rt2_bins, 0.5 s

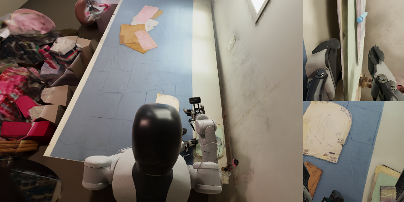R 472 -265 261, 83 12 -55, 17 -99 3, 120. L 311 -347 38, 35 -90 -27, -3 -30 95, 35. Camera -111 -5 1241, 54 3 -84, 4 -100 0

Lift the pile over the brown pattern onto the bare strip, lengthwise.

0 128 128 128 128 128 128 0 125 122 128 199 105 115 132
